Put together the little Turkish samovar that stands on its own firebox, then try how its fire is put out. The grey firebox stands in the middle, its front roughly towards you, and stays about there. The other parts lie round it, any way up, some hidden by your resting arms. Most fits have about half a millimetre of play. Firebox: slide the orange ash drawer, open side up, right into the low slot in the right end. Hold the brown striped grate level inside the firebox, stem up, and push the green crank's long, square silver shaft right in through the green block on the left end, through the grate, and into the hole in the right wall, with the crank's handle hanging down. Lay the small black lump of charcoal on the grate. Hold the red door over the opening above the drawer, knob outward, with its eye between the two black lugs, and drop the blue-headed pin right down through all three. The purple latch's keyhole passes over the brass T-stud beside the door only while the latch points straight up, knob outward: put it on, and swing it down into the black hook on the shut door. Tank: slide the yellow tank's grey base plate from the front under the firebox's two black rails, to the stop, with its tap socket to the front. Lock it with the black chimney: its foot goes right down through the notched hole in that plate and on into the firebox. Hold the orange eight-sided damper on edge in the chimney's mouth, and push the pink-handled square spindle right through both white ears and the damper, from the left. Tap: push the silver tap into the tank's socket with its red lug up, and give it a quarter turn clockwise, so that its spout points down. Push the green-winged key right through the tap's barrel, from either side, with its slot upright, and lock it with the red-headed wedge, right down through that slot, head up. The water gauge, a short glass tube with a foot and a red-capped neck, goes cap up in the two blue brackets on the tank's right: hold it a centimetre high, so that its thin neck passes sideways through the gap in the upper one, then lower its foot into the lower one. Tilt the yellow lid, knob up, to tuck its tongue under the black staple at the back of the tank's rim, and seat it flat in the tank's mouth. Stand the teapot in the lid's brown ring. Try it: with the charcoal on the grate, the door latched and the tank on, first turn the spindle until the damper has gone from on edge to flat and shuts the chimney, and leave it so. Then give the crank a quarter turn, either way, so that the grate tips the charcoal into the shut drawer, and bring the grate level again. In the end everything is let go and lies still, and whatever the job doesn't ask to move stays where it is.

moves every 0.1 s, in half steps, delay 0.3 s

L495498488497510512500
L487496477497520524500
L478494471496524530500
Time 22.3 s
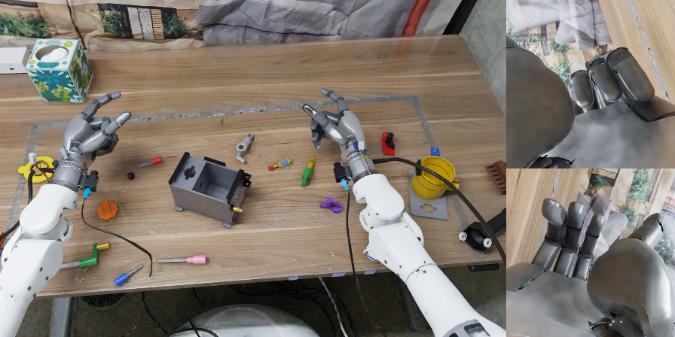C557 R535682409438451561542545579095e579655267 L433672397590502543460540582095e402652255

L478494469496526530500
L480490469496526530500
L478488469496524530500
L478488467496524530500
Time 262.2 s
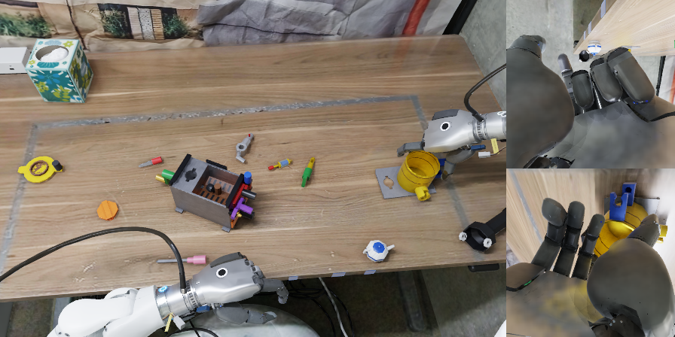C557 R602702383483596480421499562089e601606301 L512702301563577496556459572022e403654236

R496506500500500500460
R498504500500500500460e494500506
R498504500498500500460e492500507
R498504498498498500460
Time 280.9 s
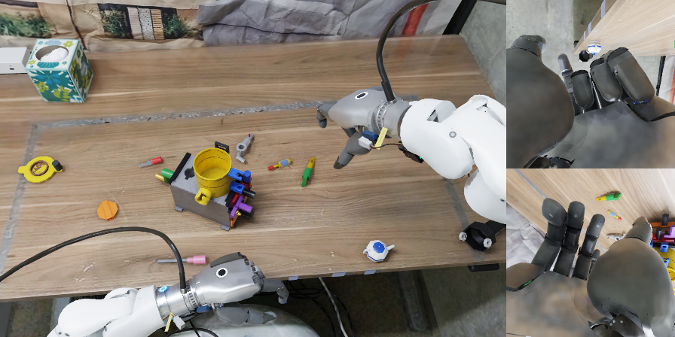C557 R544654360462592503483490598072e621604258 L512702301563577496556459572022e403654236

R545528481501500488500
R557528482505498480500
R567534478505498478500e490530441
R566538474505498478500e488526439
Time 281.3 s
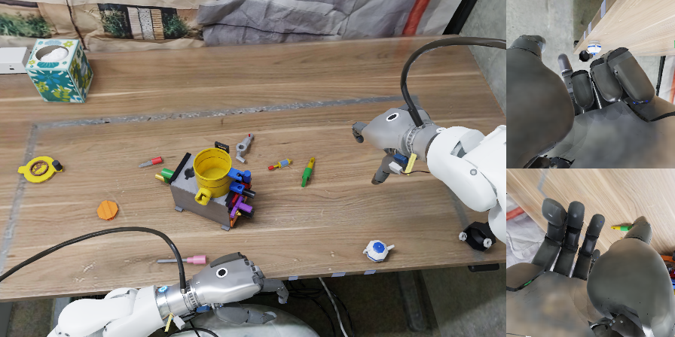C557 R559660355475596507483489598072e621613244 L512702301563577496556459572022e403654236

R566540474505496476500
R560536476503496478500
R560538474503494478500
R566540476506494474500
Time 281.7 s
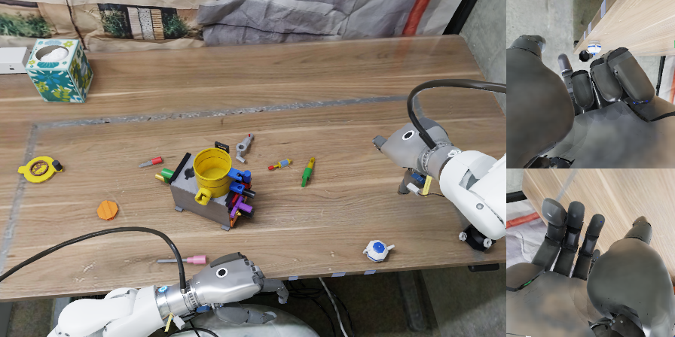C557 R572665352492599513478485597072e619617234 L512702301563577496556459572022e403654236

R556540475501496478500
R552540473501494478500
R560538476506490472500
R548536475501494480500
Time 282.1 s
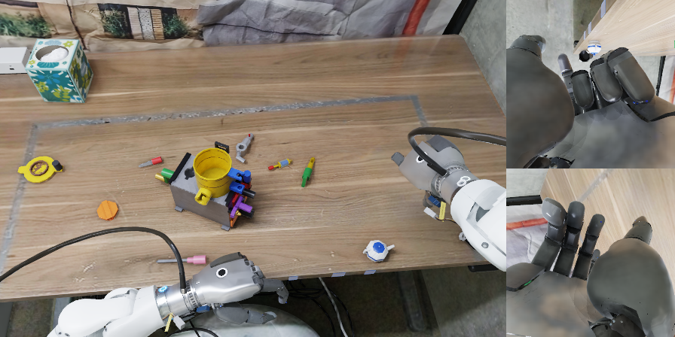C557 R583672349508598517472486595072e618616224 L512702301563577496556459572022e403654236

R546542473499496480500
R556540477504492472500
R542538477501494482500
R540540474499494480500
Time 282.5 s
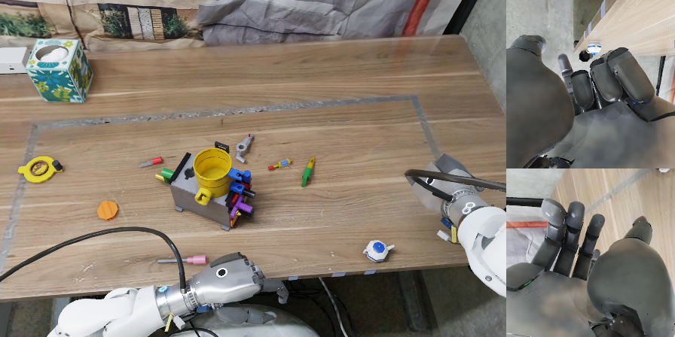C557 R593676346523594523463487592072e617615218 L512702301563577496556459572022e403654236

R550536477504490470500
R552548471502488466500
R548552467500490468500
R548558467497494478500e491502479
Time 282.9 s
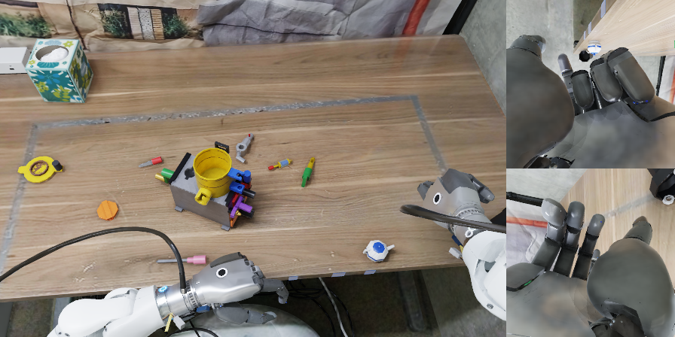C557 R602681344539587529454491589072e616613213 L512702301563577496556459572022e403654236

R544558469497496490500
R544548473498500494500
R533532482
R523532487
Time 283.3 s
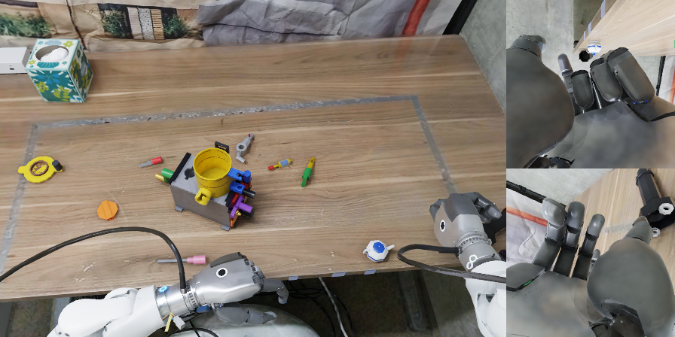C557 R610690339551579533448498585072e615612210 L512702301563577496556459572022e403654236

R516530495
R516526497
R512522499
R510518501
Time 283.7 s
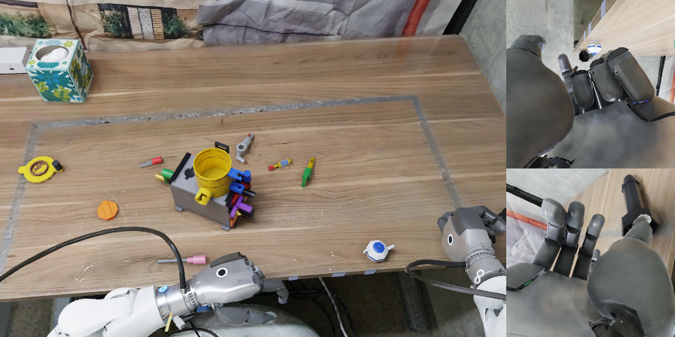C557 R615696337553578532448499586072e614614209 L512702301563577496556459572022e403654236

R510516501
R510514501
R510514501
R508512499
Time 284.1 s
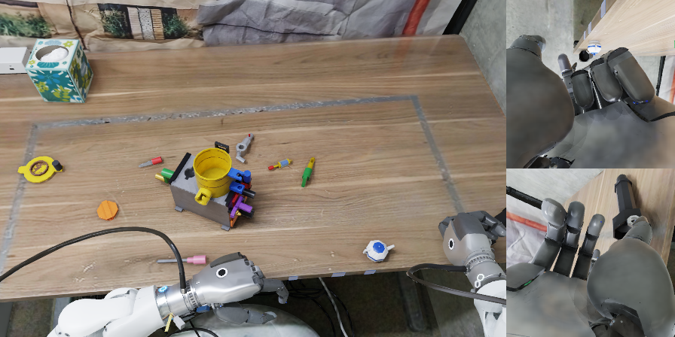C557 R617700337553579532448499586072e613615210 L512702301563577496556459572022e403654236

R506508500
R504504500
hold
hold
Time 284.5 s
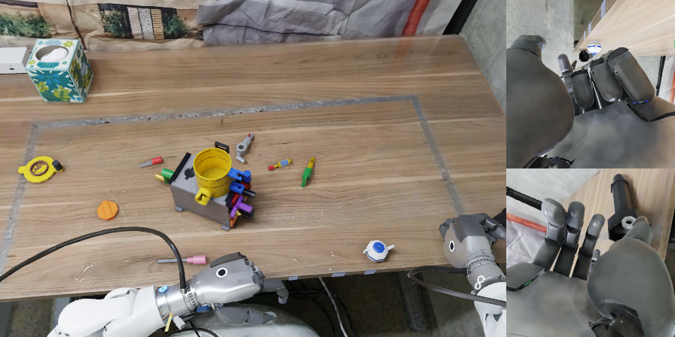C557 R618702337553579532448500586072e613616210 L512702301563577496556459572022e403654236

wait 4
R510512505
R517520509500498498500
R519522509
R515518509
R511516509
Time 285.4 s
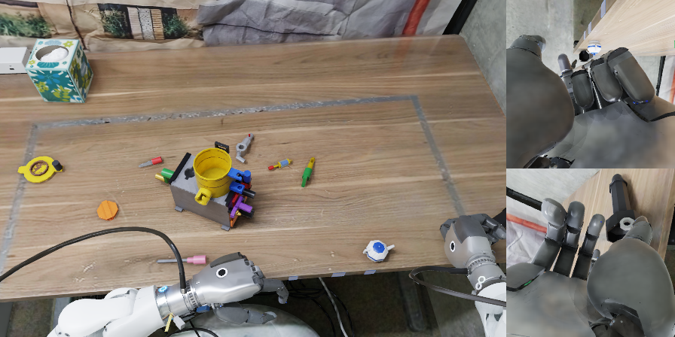C557 R619704337553578533448499586072e613617211 L512702301563577496556459572022e403654236

R512512507
R510512507
R510510507
R508510506
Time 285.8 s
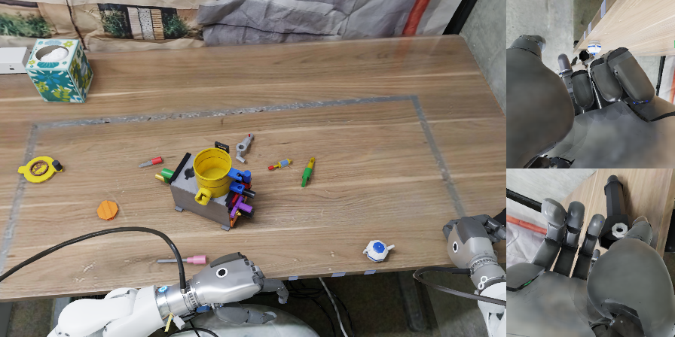C557 R622708339553578533448500585072e613619213 L512702301563577496556459572022e403654236

R508508506
R504504504500498500460
R500500502500500500460
R500500500500500500460
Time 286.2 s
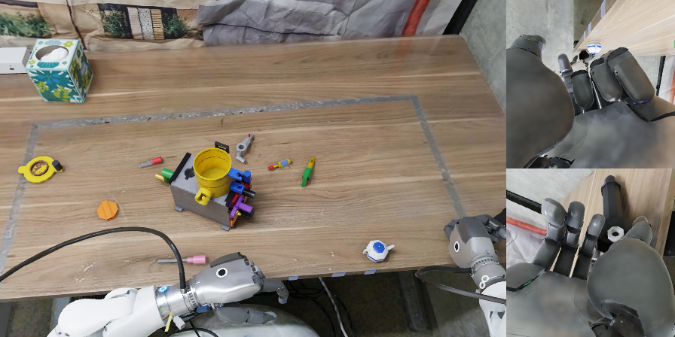C557 R624710340553578533448500585072e613621214 L512702301563577496556459572022e403654236

R500500500500500500460
R500500500500500500460
hold
hold
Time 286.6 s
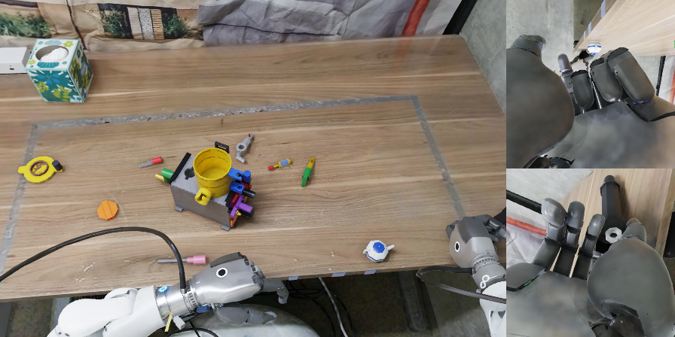C557 R624710340553578533448500585055e613620214 L512702301563577496556459572022e403654236

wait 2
R500476500
R500452500
R484440531
R470442558
R454448567502496502490
R446452565502496504490
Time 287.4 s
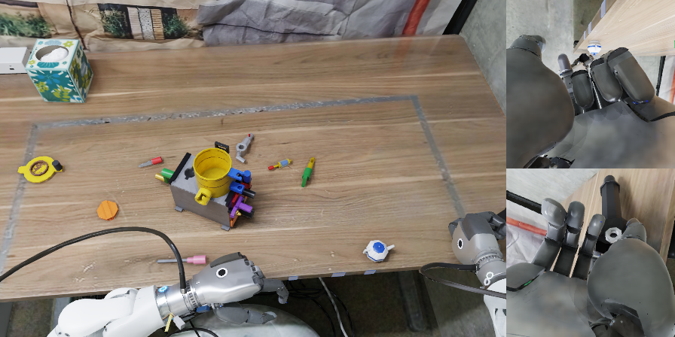C557 R624704341553579531449501586055e614618215 L512702301563577496556459572022e403654236

R444460557500498506490
R459470540
R458470537501498508490
R450474537497498514490
